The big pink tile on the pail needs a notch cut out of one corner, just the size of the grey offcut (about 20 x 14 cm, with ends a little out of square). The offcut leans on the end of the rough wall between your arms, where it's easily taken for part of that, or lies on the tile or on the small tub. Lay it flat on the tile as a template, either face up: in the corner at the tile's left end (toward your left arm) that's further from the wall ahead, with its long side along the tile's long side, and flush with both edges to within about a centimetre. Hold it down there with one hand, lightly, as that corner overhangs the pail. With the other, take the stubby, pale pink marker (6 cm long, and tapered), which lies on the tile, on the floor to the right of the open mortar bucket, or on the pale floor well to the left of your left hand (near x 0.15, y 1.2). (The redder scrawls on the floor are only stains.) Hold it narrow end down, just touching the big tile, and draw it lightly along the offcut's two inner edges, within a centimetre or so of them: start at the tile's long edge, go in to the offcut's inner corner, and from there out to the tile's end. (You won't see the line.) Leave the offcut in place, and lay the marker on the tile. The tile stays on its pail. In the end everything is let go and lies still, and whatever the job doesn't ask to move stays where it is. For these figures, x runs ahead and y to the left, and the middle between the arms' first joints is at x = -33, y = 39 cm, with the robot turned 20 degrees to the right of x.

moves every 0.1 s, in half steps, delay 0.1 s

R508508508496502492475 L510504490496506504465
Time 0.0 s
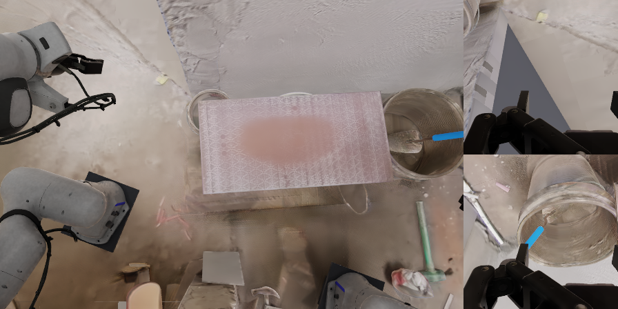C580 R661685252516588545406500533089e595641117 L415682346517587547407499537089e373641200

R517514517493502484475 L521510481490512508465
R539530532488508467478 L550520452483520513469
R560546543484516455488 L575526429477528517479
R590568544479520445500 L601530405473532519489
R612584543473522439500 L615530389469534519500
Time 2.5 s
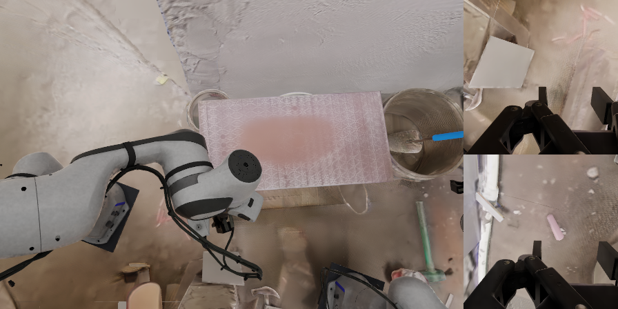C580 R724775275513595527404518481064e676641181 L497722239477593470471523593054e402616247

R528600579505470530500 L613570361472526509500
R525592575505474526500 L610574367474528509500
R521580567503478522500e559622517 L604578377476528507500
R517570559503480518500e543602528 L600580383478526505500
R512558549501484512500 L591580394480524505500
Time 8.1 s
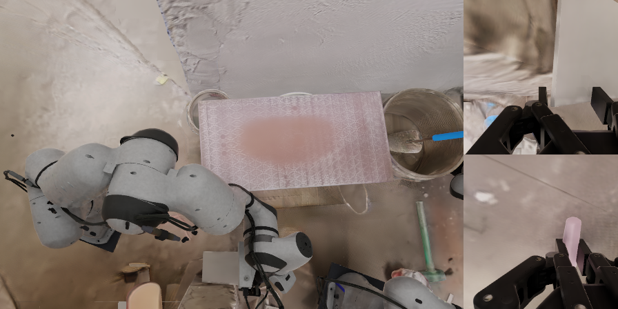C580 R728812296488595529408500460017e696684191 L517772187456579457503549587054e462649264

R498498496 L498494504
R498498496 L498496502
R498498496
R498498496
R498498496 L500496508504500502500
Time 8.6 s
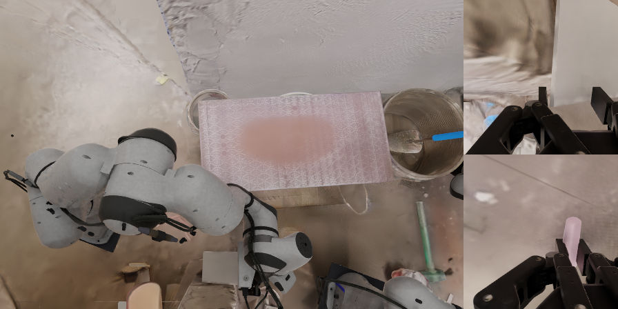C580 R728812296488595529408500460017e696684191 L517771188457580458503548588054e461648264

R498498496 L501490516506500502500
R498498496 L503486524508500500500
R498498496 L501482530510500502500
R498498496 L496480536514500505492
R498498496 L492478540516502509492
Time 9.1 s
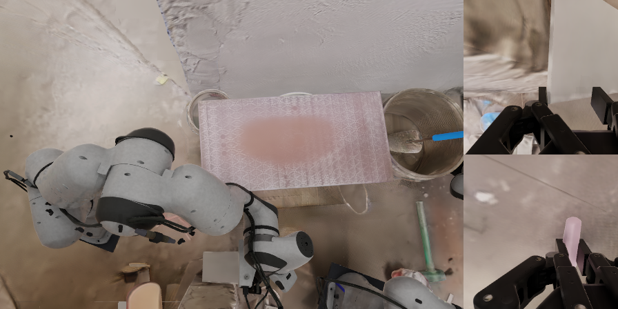C580 R728812295488595528408500460017e696683191 L518770191458581460504546589052e460647263

L490482546519502513487
L486488549519504517493
L486492549519506521492
L486494545519506525500
L486496541519506527494
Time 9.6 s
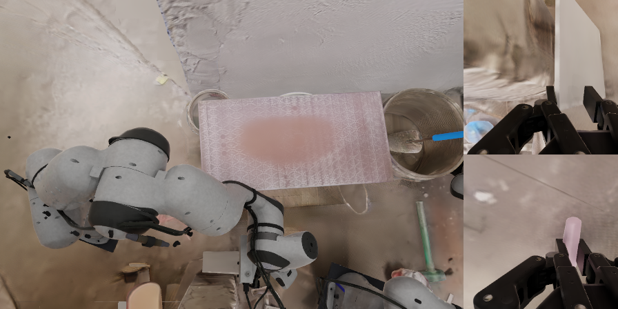C580 R728811295488595528408500460017e696683191 L516767199451582470505537593036e459645262

L488498537519506529500
L489502531517504529494
L491506530517504531500
L493510528517504529495
L495512528515502529500
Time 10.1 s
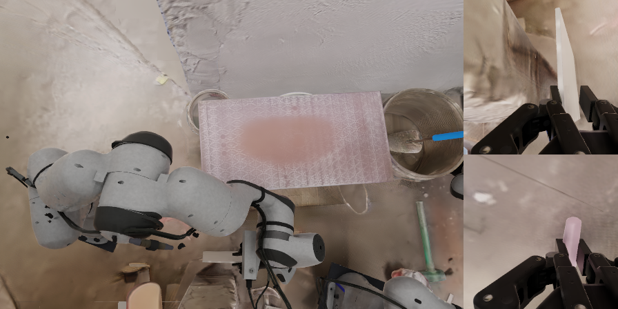C580 R728812295488595528408500460017e696683191 L511765207439577482505527596029e461647261

L499512526513502523500
L501512522513500521500
L503512520511500517500
L503510518511498515500
L506510510508498510491
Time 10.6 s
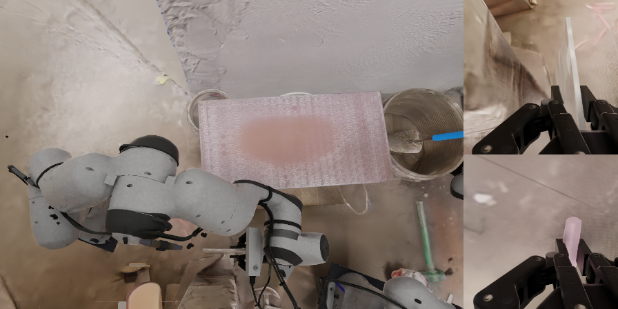C580 R728812295488595528408500460017e696683191 L510766213433573488505520598026e463650260

L506508504506498508491
L506508498504498508493
L504508496504498508500
L504506494502498508500
L504506494502500508500
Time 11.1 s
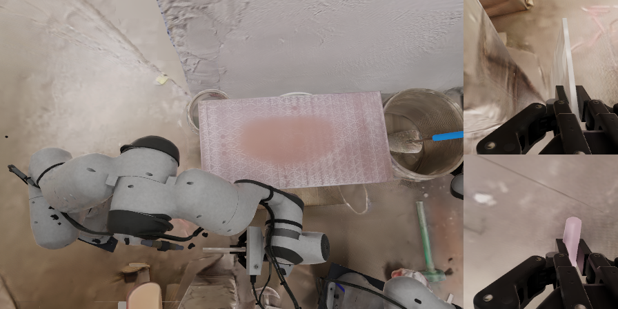C580 R728812295488595528408500460017e696683191 L510766214432573490504518598017e464651260

L506508494500500506500
L508506494
L508504494
L506500496
L502496498500500500484
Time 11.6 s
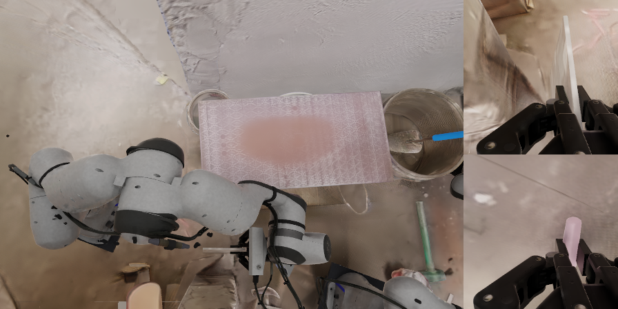C580 R728812295488595528408500460017e696683191 L510768214430570490503518598017e466654259

L500494498500500500484
L498494500500500500487
L498494500500500500490
L498494500500500500490
L498494500500500500490
L498494500
L498494502
L498496502
L498496502
L498496502
L498496502
L498496502
L498496502
L498496502
L498496502
L498496502
L498496502
L498496500
L498496500
hold
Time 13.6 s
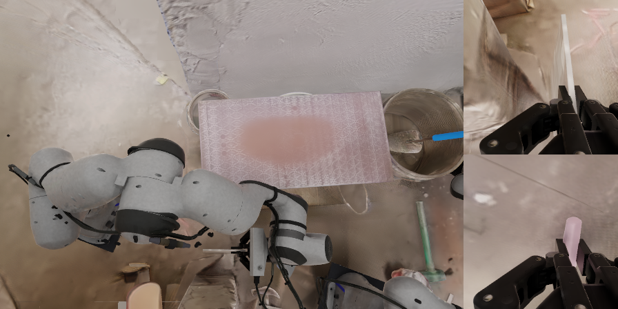C580 R728812295488595528408500460017e696683191 L511767214430571490503517598011e466655259

hold
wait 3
R500478500 L508490502
R500456500 L520480503
R504428490498510500490 L528468505498498498490
R509406480496520500490 L536462508
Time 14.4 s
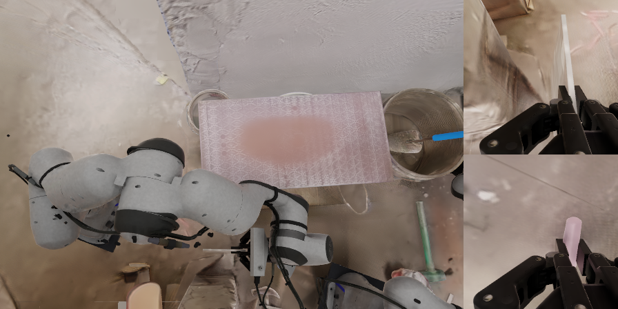C580 R729808296489595528408501461017e695679190 L512765214430570490504517598011e465653260

R516380459492534500490 L523454513496492490490
R519360443486542499490 L509448516495490484490
R515342433482548497490 L485436519495486470490
R509334426478550495490e416330488 L465428520494486460490
R495330426472552493490e396326501 L445422525492486450490
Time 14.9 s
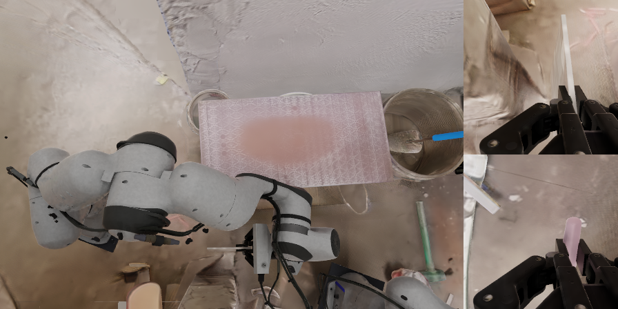C580 R735785290498597526401502485017e689660187 L515756217438577486500518598011e457644261

R485328427468554491490 L432416531491488445490
R473328433467554486490 L428416541485488443490
R463328442467554484490 L428416549481488441490
R442334453467554482490 L433418557477488443490
R428338463467554480490 L441418561473486443490
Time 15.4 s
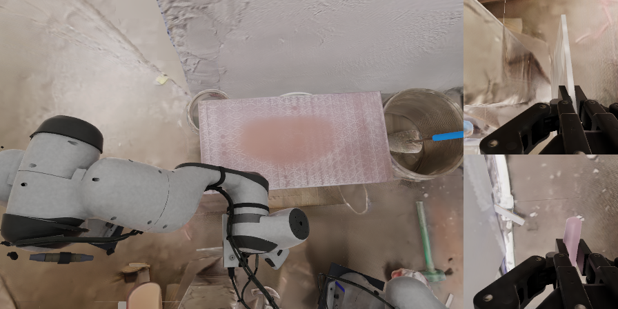C580 R734755281512599508402511518017e669635188 L504740220463588471498530595011e427622258

R407348476469552479490 L451420566469484444490
R393356485473548477490 L461418568465482444490
R374372496477544475490e349440519 L469420573460478448490
R362386504479540475490 L475420573456476450490
R349404511485536477490 L474422575452476456490
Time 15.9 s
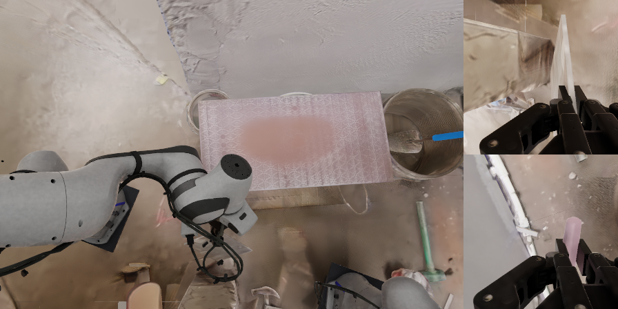C580 R715729281527596488415529543017e644621192 L494727231490585447498553585011e397615248

R345416515489532479490 L477422573450474460490
R341432519493526482490 L480426575448470464490
R339444522497524484490 L484432577446468465490
R335456526501520486490 L488440582445464469490
R330464528503518488490 L490448588445462471490
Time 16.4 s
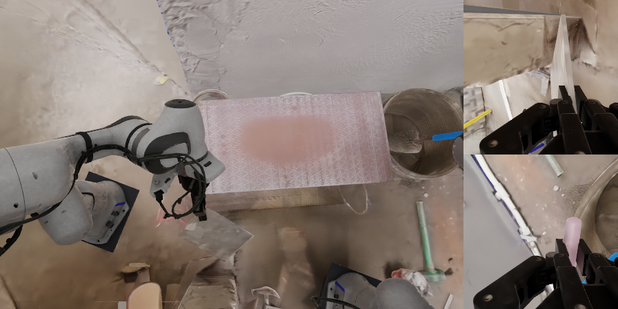C580 R686716287537591480428541556017e625617193 L487717245516563424495577563011e385615247

R330472528506516490490 L494458592445458473490
R329476528508516492490 L496466596447456473490
R329482528512514495490 L499478602449454478490
R327486528514514497490 L501490606451452480490
R327490526516512499490 L503502606455452482490
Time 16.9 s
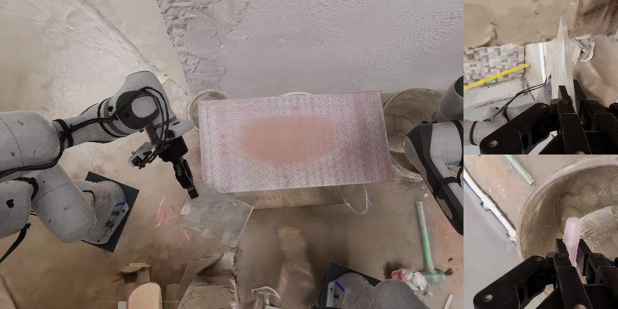C580 R655713294541590485436540566017e614616190 L482712261543534416493594534011e386615252

R325494524518512501490 L503512606459452482490
R327498522520512503490 L503520600465456484490
R327502522524510505490e473500485 L504526594469458485490
R335508522528510507490e475500483 L506528584475462487490
R339512520528510509490 L506532576477464487490
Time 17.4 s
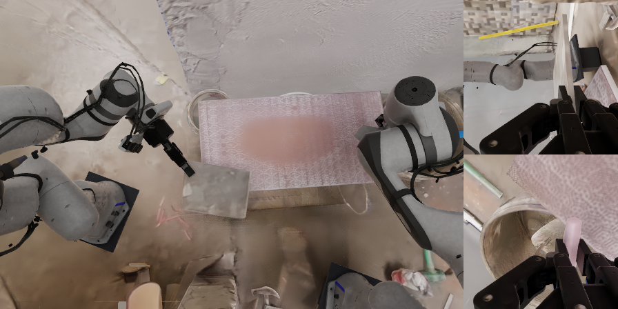C580 R623713299540591496442529576017e606616187 L480715275566513426494599512011e393614263

R355516515528510511490 L507532566480470489490
R365516514525510513490 L507532558484472489490
R379518510525508513490 L508528548488478489490
R390520507523508513490 L508526540490480490490
R404522503520508511490 L506518532494486492490
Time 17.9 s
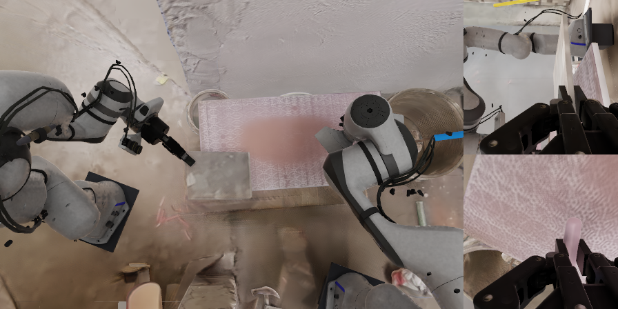C580 R599717301535593511446511583017e602616184 L480720282576503435498600502011e400615272

R416522500518510511490 L507512526496490494490
R432526499514510509490 L505506524498492496490
R446528499510508508490 L505502524498494496490
R462518500506504506490 L505500524500494496490
R476508505 L505500524500494496490
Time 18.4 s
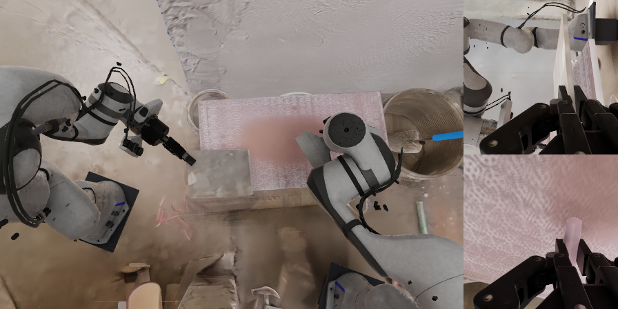C580 R589722300532593517452501587017e600616183 L480721282577501437499600500011e402616275

R484500507 L505502522
R484496509 L503502516
R486496509 L504502510
R486496509 L502502504
R486496507
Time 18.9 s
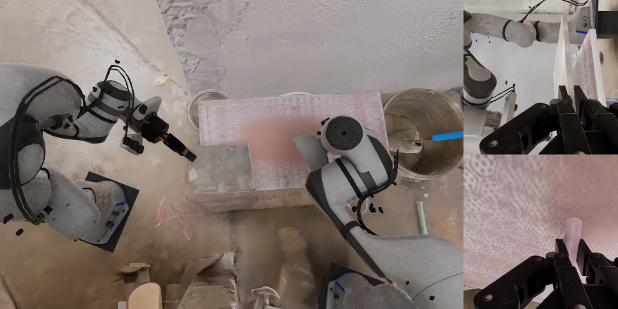C580 R588723300532593518452500588017e599616183 L481722285579500439500600500011e403616276

R488494507
R490496506
R494498504
hold
hold
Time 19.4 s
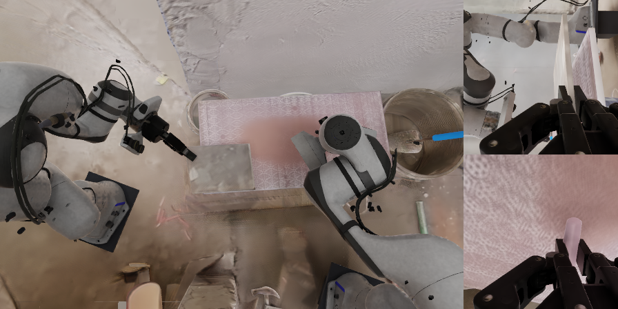C580 R587722301531593519451499587017e600616183 L481722285579500439500600500011e403617277

hold
hold
hold
R504498498
R504498498
